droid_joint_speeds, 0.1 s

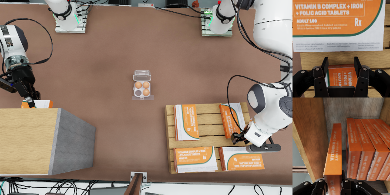R joints 6 6 -6 -130 142 125 -64, 700 -405 377, 86 51 2, 2 1 -100, 25. L joints -13 45 16 -78 -15 135 3, 802 494 160, 25 0 -97, 3 -100 1, 56. Camera 876 35 1040, -32 0 -95, -2 100 0

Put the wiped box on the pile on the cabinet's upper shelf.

[0.02, 0.00, -0.02, 0.01, 0.01, 0.01, 0.00, 1.00, 0.00, -0.01, 0.00, 0.00, 0.00, -0.01, 0.00, 0.36]
